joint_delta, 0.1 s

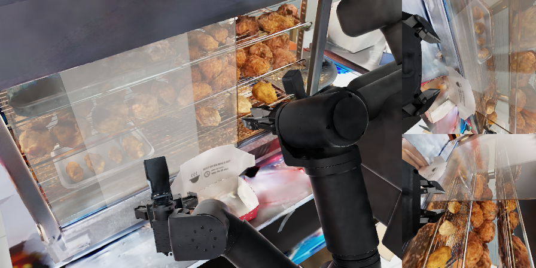R joints -16 -12 65 -138 -45 49 -71, 314 129 255, 87 40 -30, 42 -91 0, 43. L joints 35 7 53 -141 -2 46 -73, 257 432 168, 76 -31 -58, -36 -93 2, 107. Camera -325 627 851, 69 -37 -62, -52 -85 -7

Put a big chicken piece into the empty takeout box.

R535443457448471502481526
